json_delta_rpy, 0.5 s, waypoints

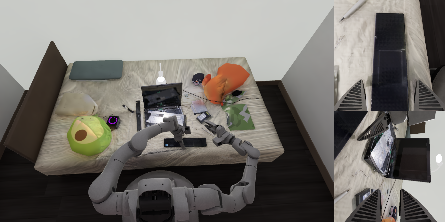R 579 -373 156, 77 55 -34, 27 20 94, 39. L 505 -204 18, -1 -31 -95, -100 3 0, 107. Camera -137 -35 1422, 56 -3 -83, -5 -100 0

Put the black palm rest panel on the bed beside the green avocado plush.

{"right": {"position": {"x": 0.0, "y": 0.0, "z": 0.1}}, "left": {"position": {"x": 0.3, "y": 0.0, "z": -0.1}, "grip": 0.25}}
